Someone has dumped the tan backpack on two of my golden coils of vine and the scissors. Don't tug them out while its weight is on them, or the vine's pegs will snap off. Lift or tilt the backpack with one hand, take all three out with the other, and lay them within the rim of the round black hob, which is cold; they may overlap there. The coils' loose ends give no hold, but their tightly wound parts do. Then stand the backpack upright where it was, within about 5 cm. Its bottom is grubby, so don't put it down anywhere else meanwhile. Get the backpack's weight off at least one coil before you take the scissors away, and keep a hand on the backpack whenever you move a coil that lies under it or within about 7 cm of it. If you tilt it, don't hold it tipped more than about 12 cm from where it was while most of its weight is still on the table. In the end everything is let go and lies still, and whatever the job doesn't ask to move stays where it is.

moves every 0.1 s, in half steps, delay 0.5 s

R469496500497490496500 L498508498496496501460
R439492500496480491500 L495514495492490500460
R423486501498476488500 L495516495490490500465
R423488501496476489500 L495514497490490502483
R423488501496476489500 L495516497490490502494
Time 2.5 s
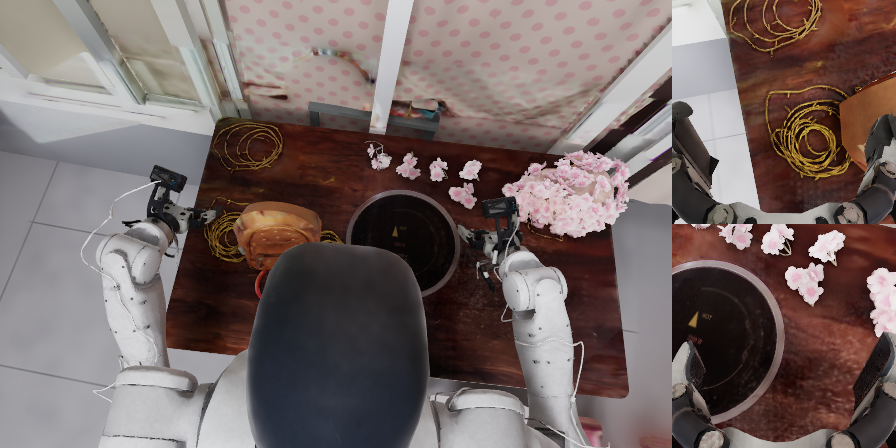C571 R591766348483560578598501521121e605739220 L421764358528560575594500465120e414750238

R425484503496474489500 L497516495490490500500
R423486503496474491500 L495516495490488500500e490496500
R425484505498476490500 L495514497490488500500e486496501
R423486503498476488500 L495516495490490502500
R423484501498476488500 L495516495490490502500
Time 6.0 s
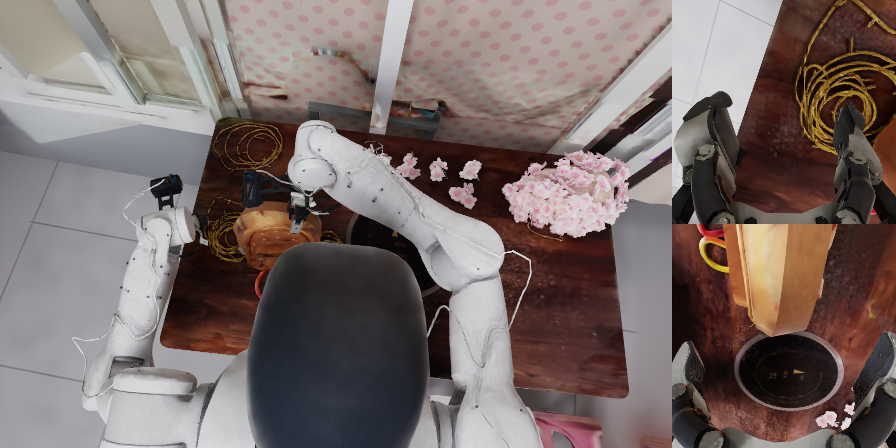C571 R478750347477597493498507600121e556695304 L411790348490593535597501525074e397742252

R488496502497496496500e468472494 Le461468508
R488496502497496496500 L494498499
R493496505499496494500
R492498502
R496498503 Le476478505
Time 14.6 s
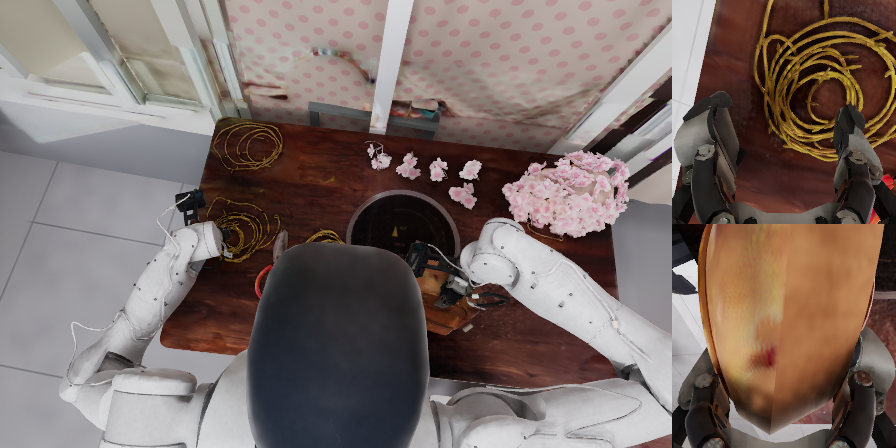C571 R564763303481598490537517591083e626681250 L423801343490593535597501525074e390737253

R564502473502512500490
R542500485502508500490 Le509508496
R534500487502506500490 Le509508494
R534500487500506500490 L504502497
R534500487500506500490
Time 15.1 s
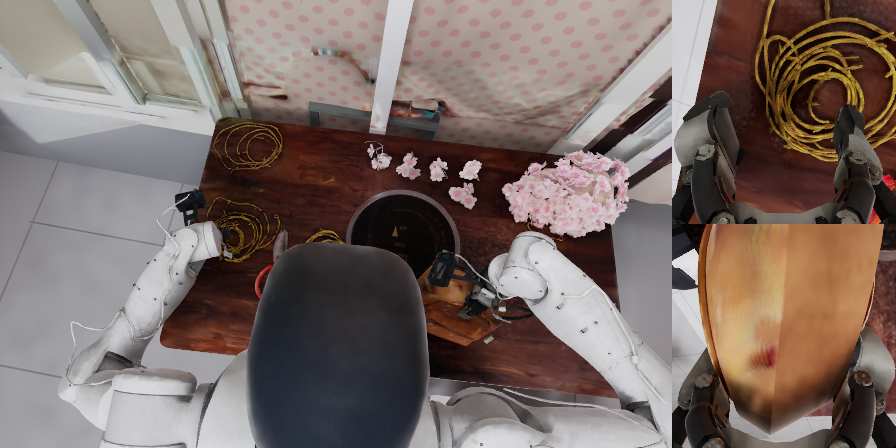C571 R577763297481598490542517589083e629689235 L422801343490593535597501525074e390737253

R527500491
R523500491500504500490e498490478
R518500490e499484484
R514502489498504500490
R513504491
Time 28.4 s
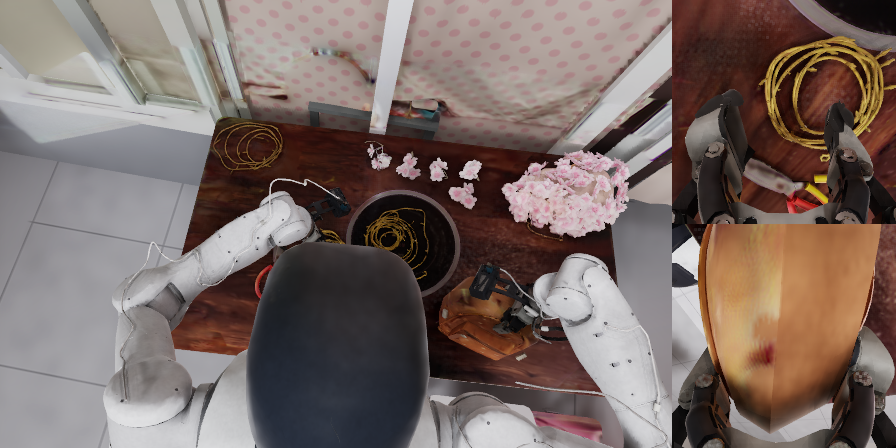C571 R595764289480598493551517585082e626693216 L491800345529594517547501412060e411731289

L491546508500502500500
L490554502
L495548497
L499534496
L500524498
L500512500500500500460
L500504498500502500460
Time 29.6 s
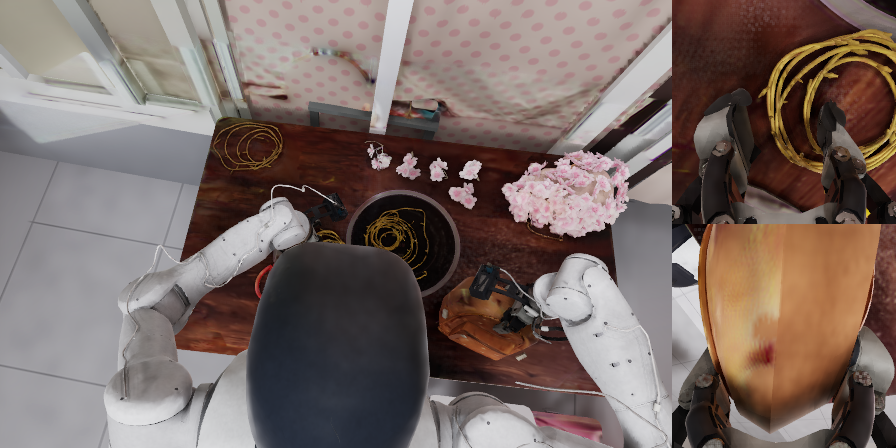C571 R595764289480598493551517585082e626693216 L490811346529594516546501411032e413733288

L498472500
L503440504
L503418505
L504442507
L501478506
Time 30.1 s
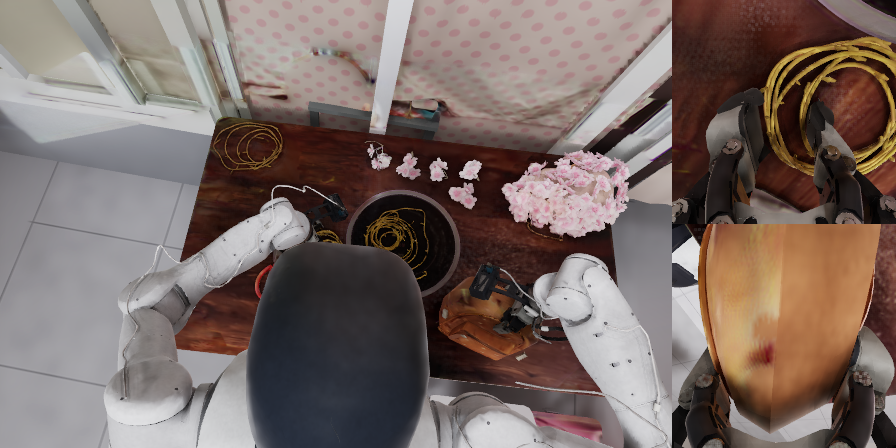C571 R595764289480598493551517585082e626693216 L490811345529594516546501411032e413732288

hold
hold
hold
L531498502
L560496504500496500490
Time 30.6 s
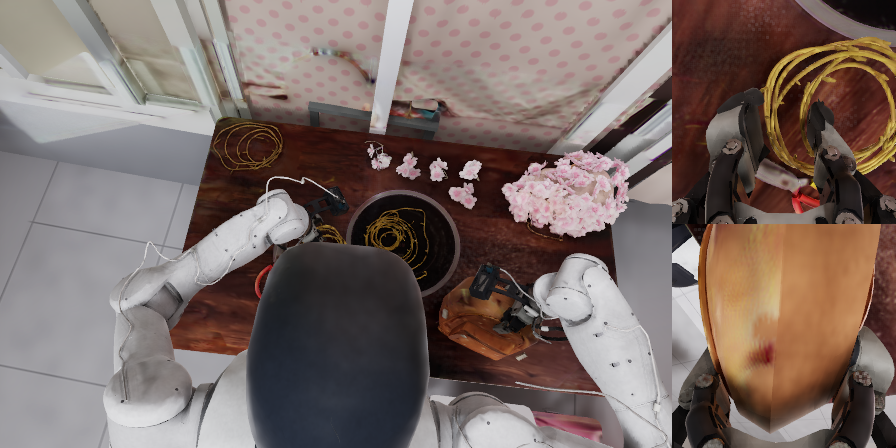C571 R595764289480598493551517585082e626693216 L490799345529594516546501411032e411730289

L573494506
L569496507
L571498506500498502490
L568498505
L571498506500498500490
L571498508
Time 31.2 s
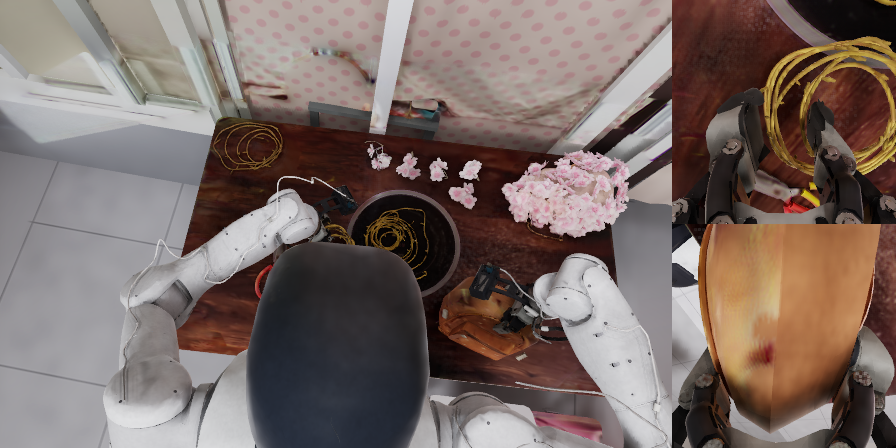C571 R595764289480598493551517585082e626693216 L497799346529594517547501412032e416731291

L571496506502498500490
L569496507
L573496506500496500490
L569496507
L565500507
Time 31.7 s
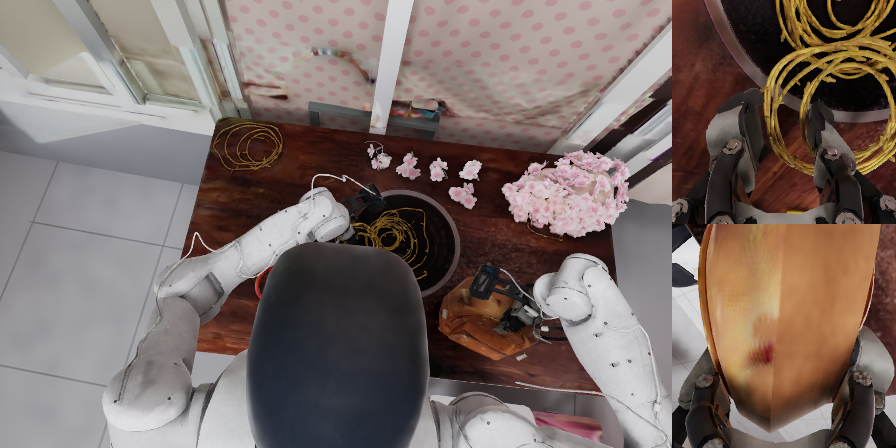C571 R595764289480598493551517585082e626693216 L514799347528595517549501413032e432730295

L558506507502498500490
L552504506
L527502505
L509512504
L503524504
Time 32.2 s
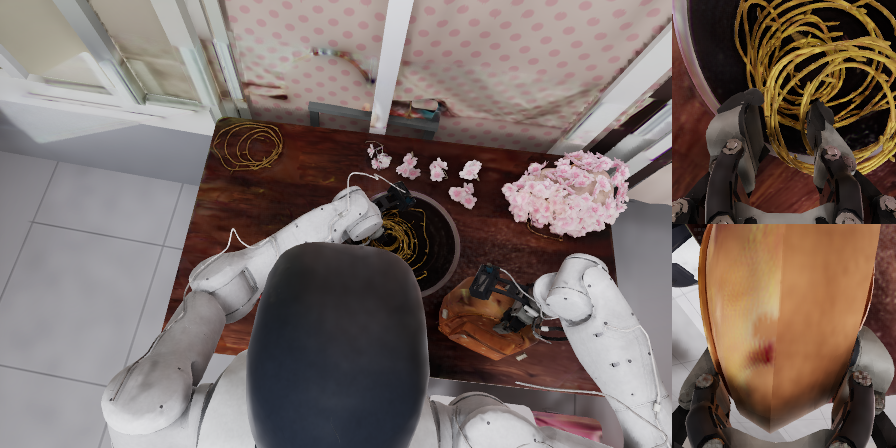C571 R595764289480598493551517585082e626693216 L532798348528594517551501414032e448727296

L502526500
L502522498
L502518498
L504514497
L502510498e503492505
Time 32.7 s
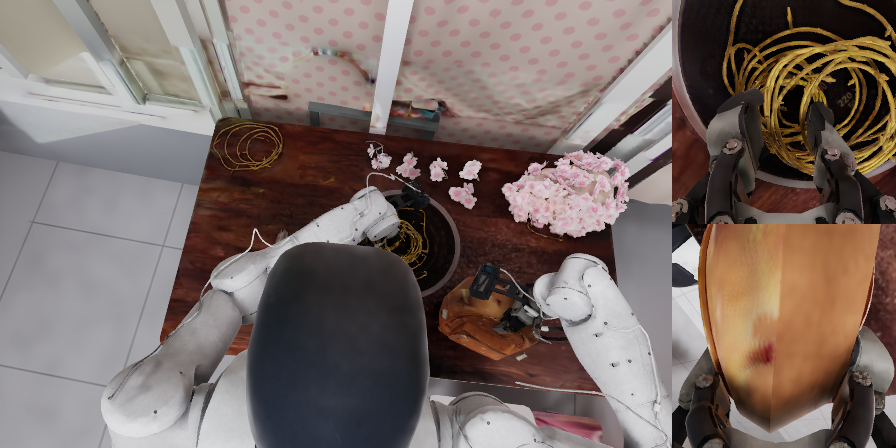C571 R595764289480598493551517585082e626693216 L540800349528594518552501415032e458724296

L502510500e503492505
L497510507
L500510502
L504506499
L502504500500500500515
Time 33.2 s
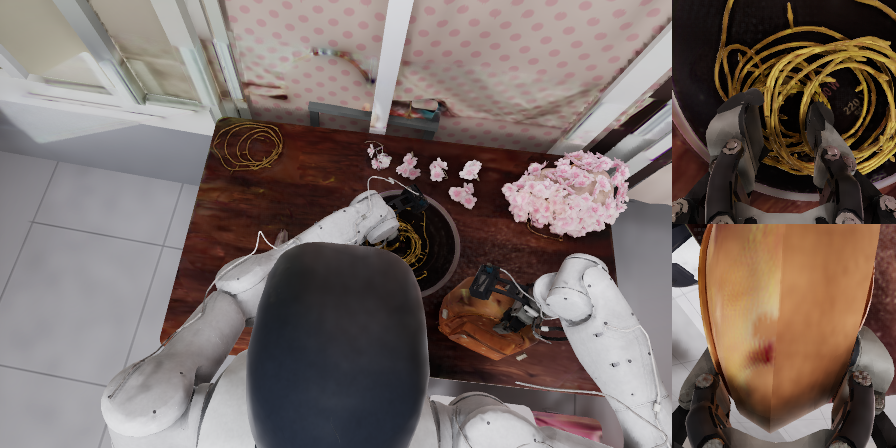C571 R595764289480598493551517585082e626693216 L540805348528594518552501415032e460724295

L502502500500500500515
L502500500500500500513
hold
hold
hold
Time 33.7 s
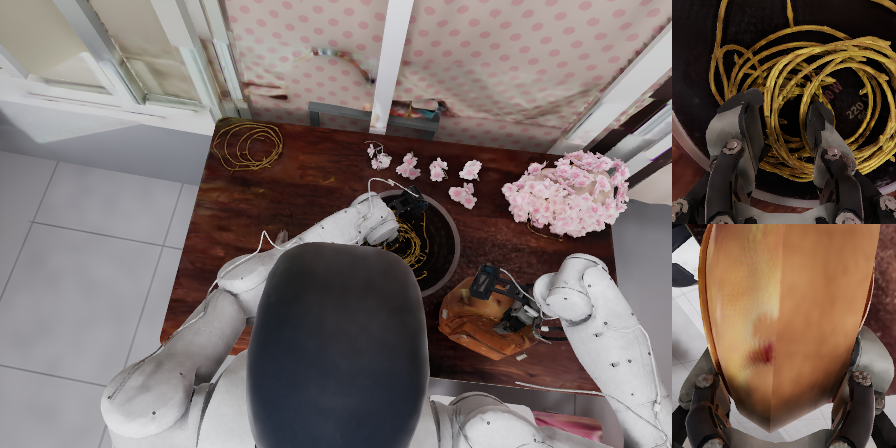C571 R595764289480598493551517585082e626693216 L540807349527594518552501415032e461723295

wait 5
L498464500
L496430501
L471442498502490498507
L443474491502480498507
L436500486500480500505
L440502484500482500500
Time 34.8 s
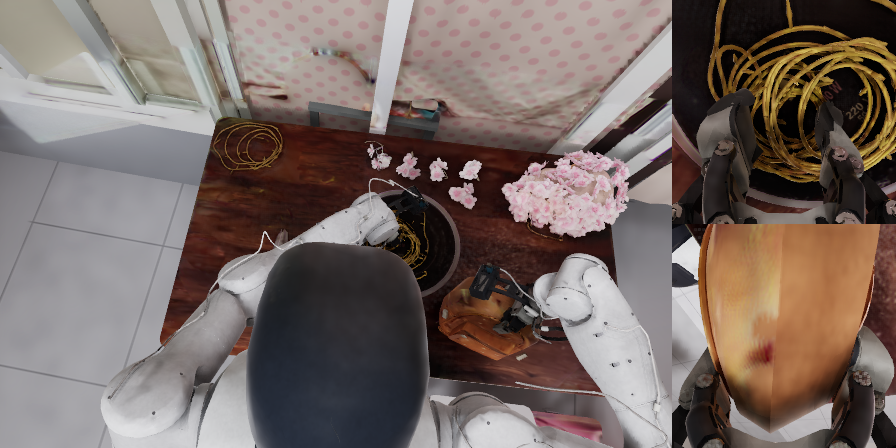C571 R595764289480598493551517585082e626693216 L540806348527595518552501415045e460724295

L435502482500478500500
L427506482498476500500
L429504482498478498500
L427504482500478498500
L425506482500476500500
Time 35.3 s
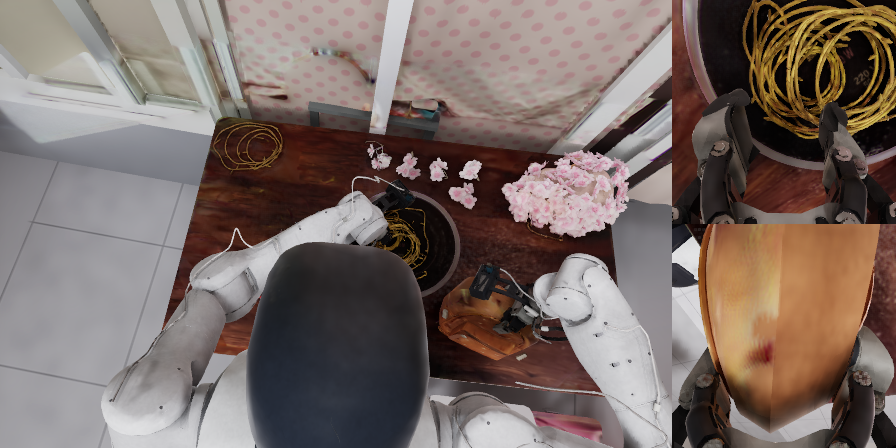C571 R595764289480598493551517585082e626693216 L530798347525594523562502422051e446727296

L427506480498476500500
L427506482500476500500
L427504482500476500500e437498482
L427506480498478500500e439496482
L425504484500478500500
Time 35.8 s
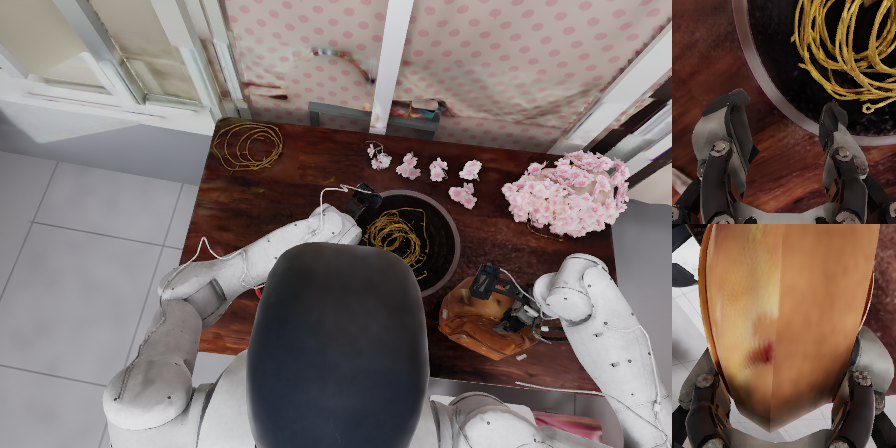C571 R595764289480598493551517585082e626693216 L512798344520594528578502437051e430732293

L427506484500476500500
L427506482500476500500
L427504482500478500500
L431504483500478500500
L457502488500486500500
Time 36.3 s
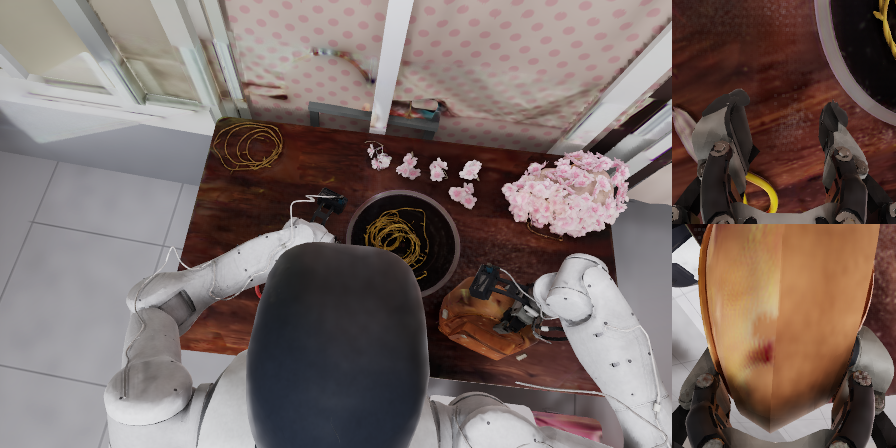C571 R595764289480598493551517585082e626693216 L493799340513594532590502457051e414734286

L465502491498490498500
L466502493500488498500e484510471
L464504491500488500500e485512468
L473506485498490500500
L476504491498492500500
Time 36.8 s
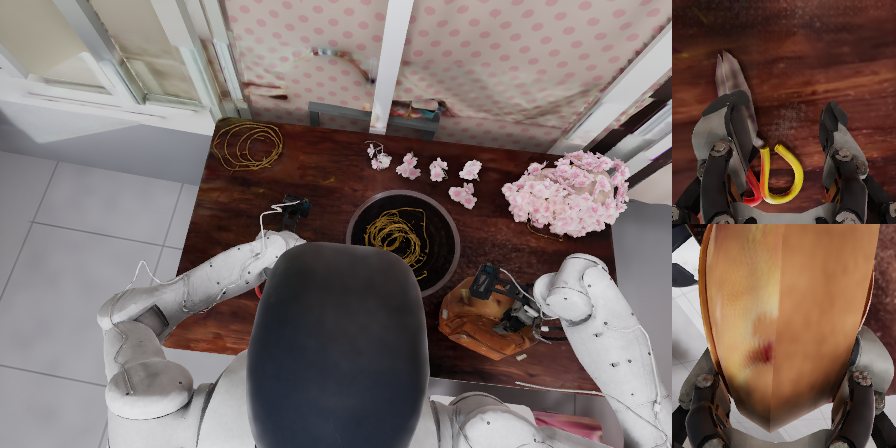C571 R595764289480598493551517585082e626693216 L478800337508594534596502474051e403734280

L482502493498494500500
L484502493
L486502493500496500500e496510480
L485502495500494500500e500512478
L490504490498494498500
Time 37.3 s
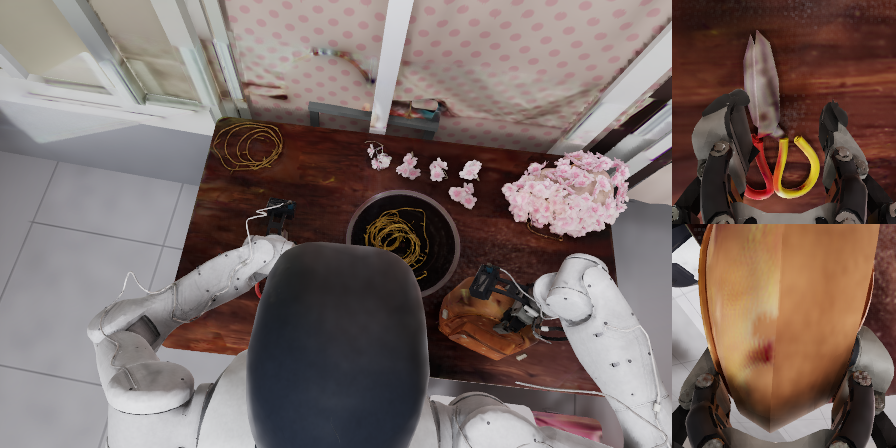C571 R595764289480598493551517585082e626693216 L470800336505594535598501483051e399735274

L491502494
L495502495
L497500496
hold
hold
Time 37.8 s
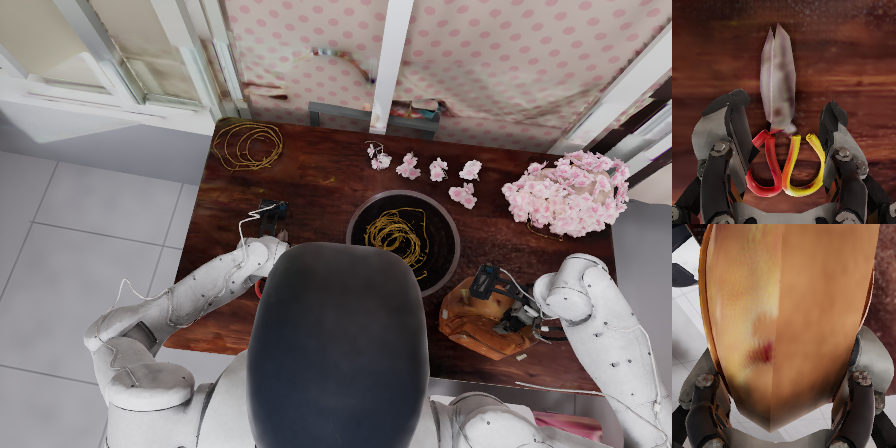C571 R595764289480598493551517585082e626693216 L467800335503593535599502487051e398736271

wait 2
L495524503498502500500
L492548510498506500500
L493554505
L496546499
L500530498e520522476
L502520498e518522478
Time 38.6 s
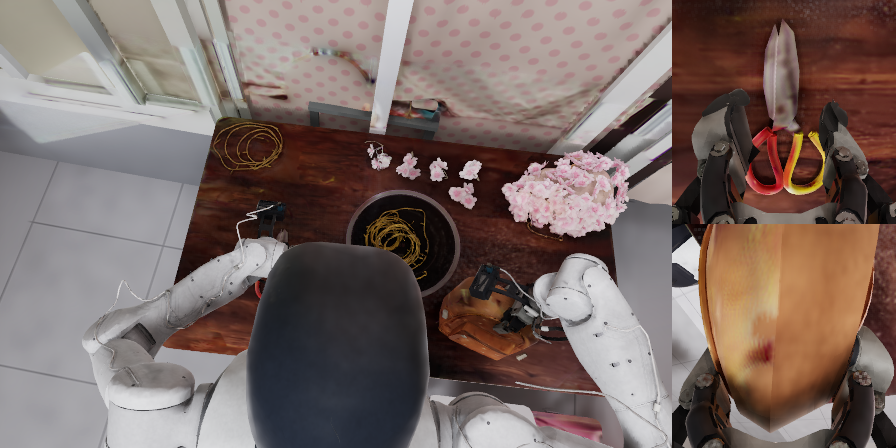C571 R595764289480598493551517585081e626693216 L466801335504594535599501486051e398737270

L503512495498498498460
L500506498500498500460
L500500502500500500460
L500500500500500500468
L500500500500500500468
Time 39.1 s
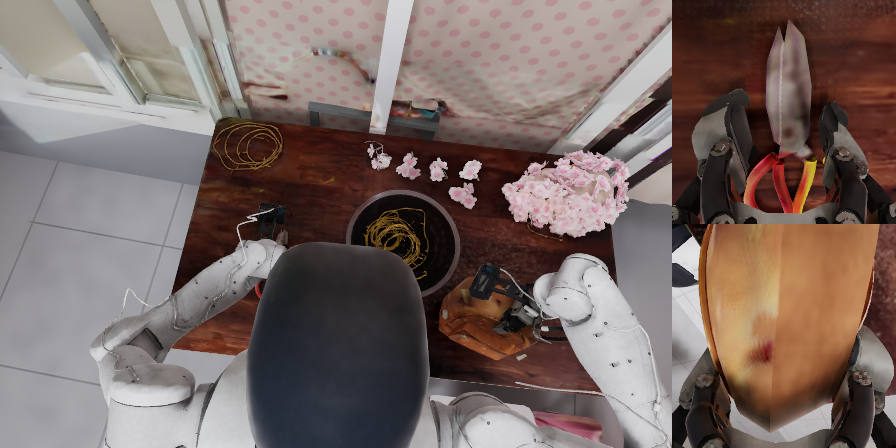C571 R595764289480598493551517585081e626693216 L465810336504594535599502485051e400740266

L500500500500500500468
L500486500
L500470500
L501440506
L501418506
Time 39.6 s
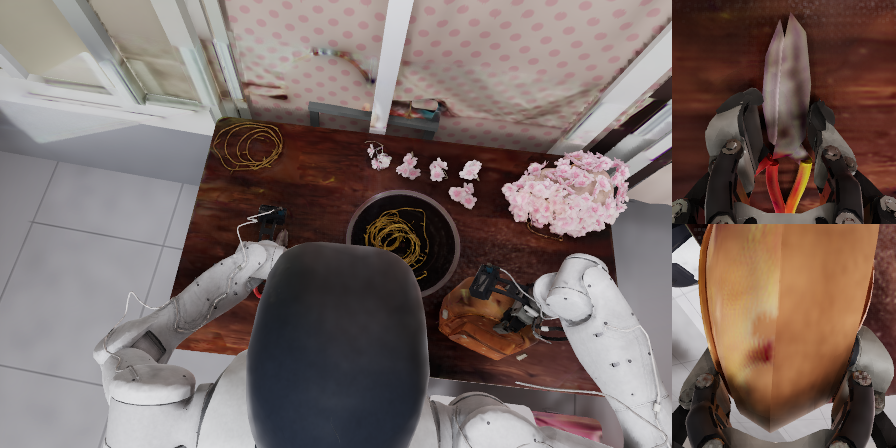C571 R595764289480598493551517585081e626693216 L465811336504594534599501485033e401741265

L502442508
L502478508e500500500
Le505506493
hold
hold
hold
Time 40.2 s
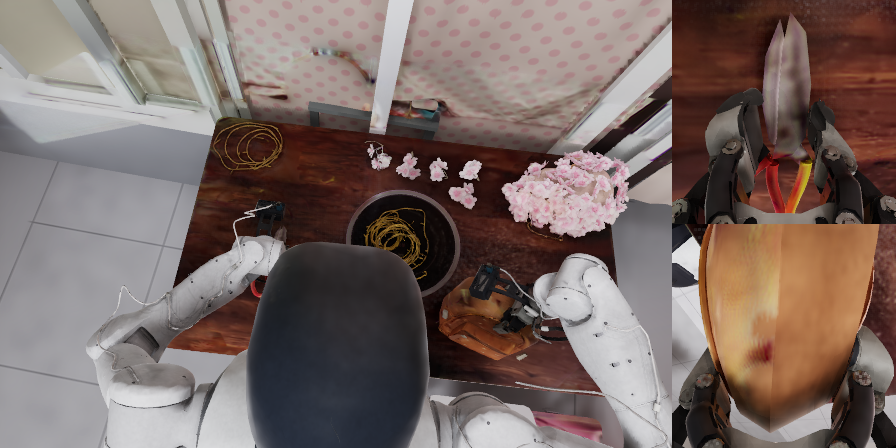C571 R595764289480598493551517585081e626693216 L465801335504594533599501486033e399738268

hold
L531498504500508500490
L560496506500518500490
L577494507502522500490
L544496507502512500490
L546496505500512500490
L561496508500516500490
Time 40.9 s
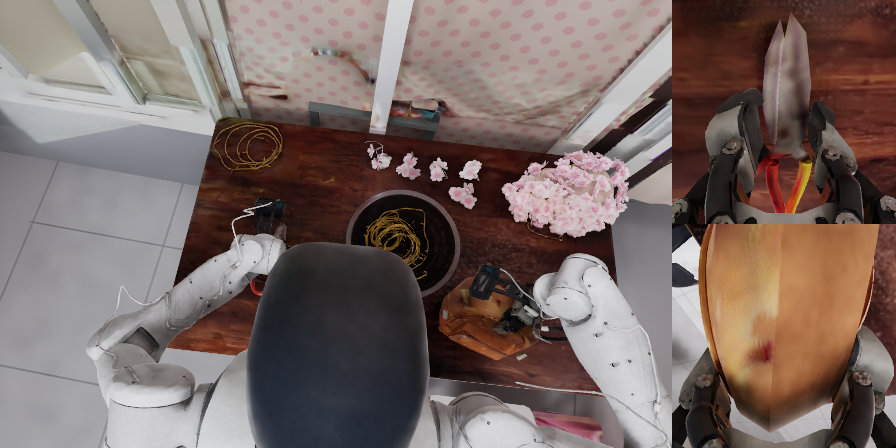C571 R595764289480598493551517585081e626693216 L466799336504594534599501484033e400738268

L577494509500520500490
L544496507500512500490
L544496507500512500490
L560496506500518500490e532488536
L579494507500522498490e541484543
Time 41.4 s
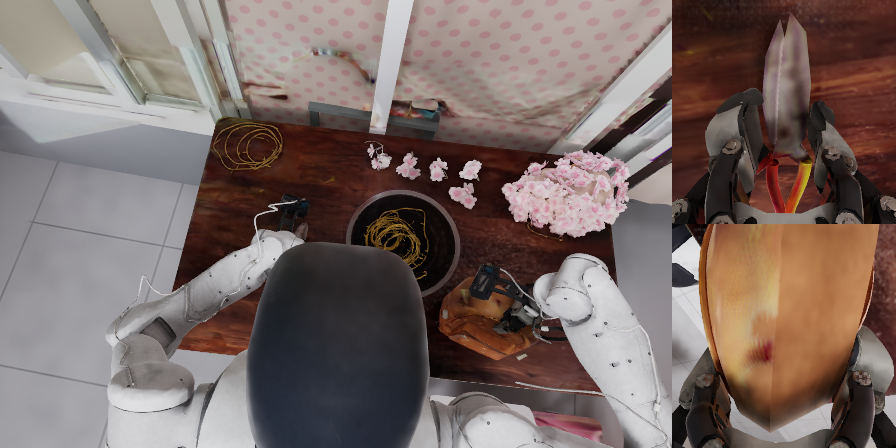C571 R595764289480598493551517585081e626693216 L480799337509594533596501471033e408740274

L545494509502512500490
L544496507502512502490
L561498508500516502490
L577492509502520500490
L546494507502512498490e524482528
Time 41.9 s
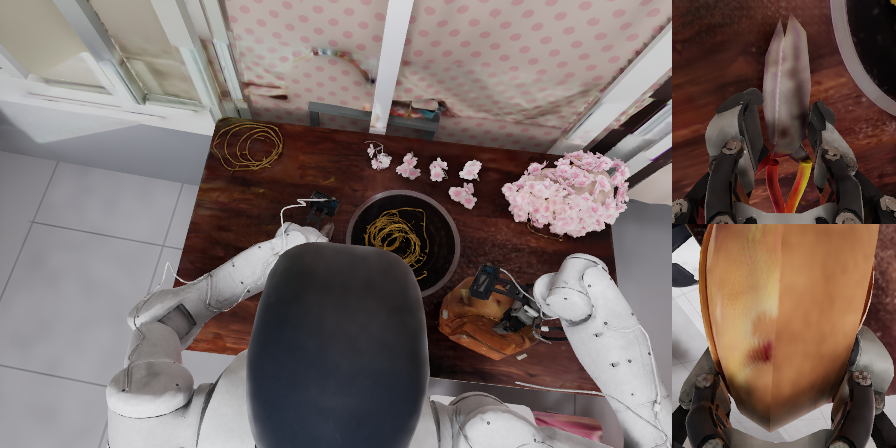C571 R595764289480598493551517585081e626693216 L495798338514594531590501457033e417739281

L544496505500512500490e526478529
L554496514502516502490
L577492509502520500490
L546496505500512500490
L546496507500512500490
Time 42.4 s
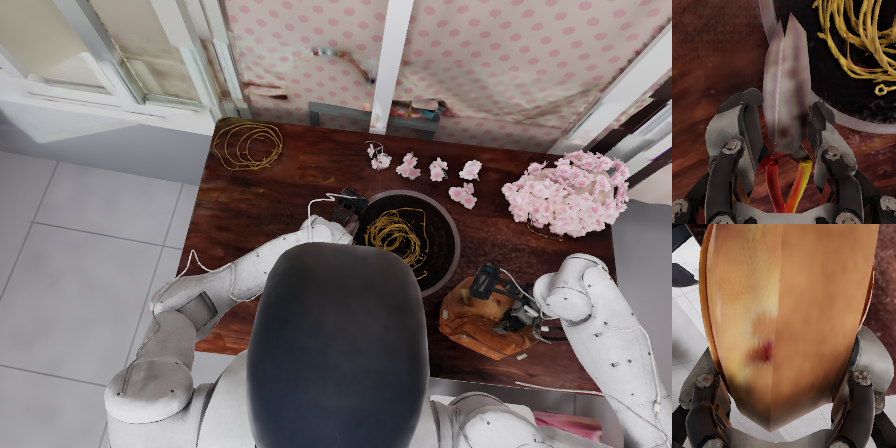C571 R595764289480598493551517585081e626693216 L509797340519594529583501445033e427737287

L559498509500516500490
L577492507500520500490e563470520
L544496507500512500490e536476517
L543494512502512500490
L559498509502516500490
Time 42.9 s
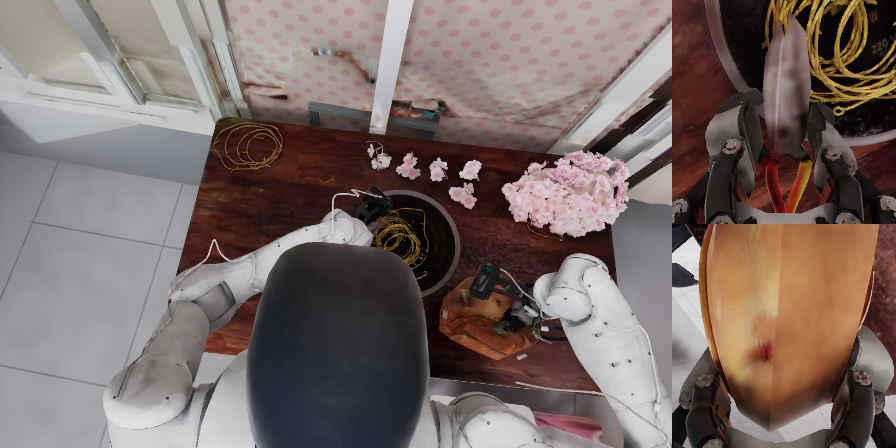C571 R595764289480598493551517585081e626693216 L521796341522594527576501435033e437733293

L579492507502520500490
L546496505500512500490
L542498508500512500490
L551504508500514500490
L558498505500514500490
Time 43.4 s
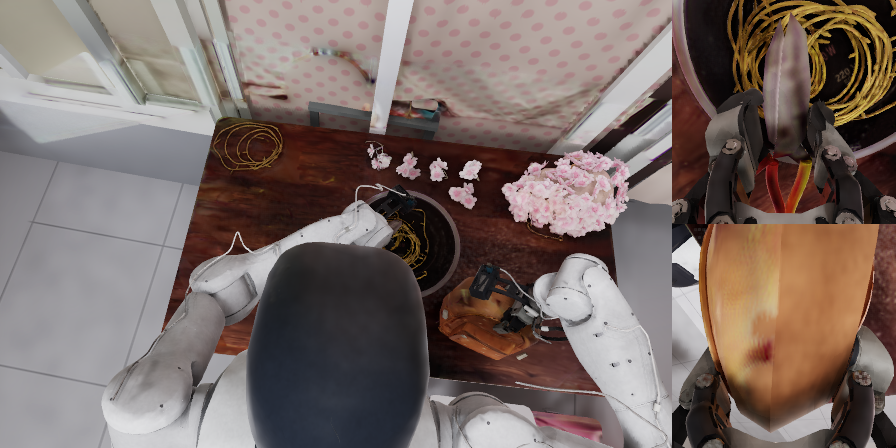C571 R595764289480598493551517585081e626693216 L537796343526594523564501423033e450727296

L536500505500510502490
L515512505
L505524503
L500526500
L502522498
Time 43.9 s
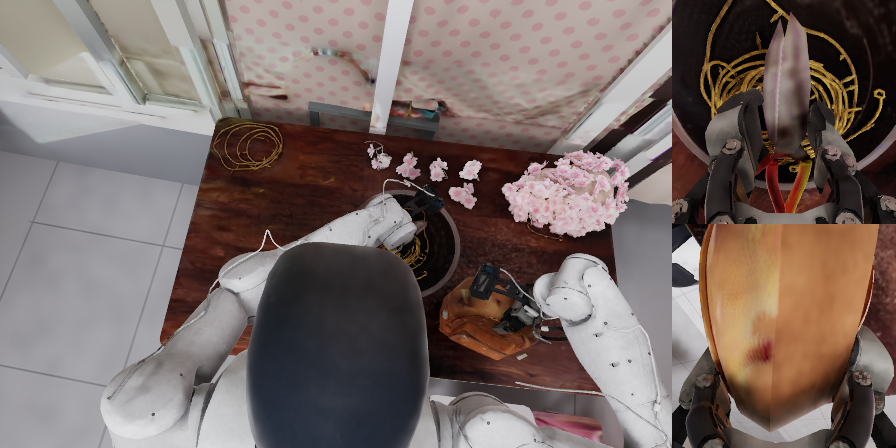C571 R595764289480598493551517585081e626693216 L549796344529594520554501416033e463722295

L502518498
L502516498
L502512500
L502510500
L502510500
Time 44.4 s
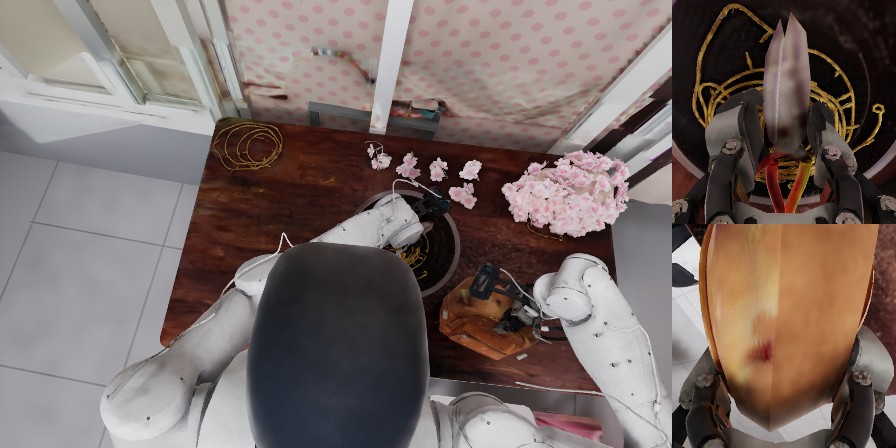C571 R595764289480598493551517585081e626693216 L552799345529594519552501414033e471718293

L500512500
L500508500
L500504498500500500515
L502502498500500500515
L502502498500500500513
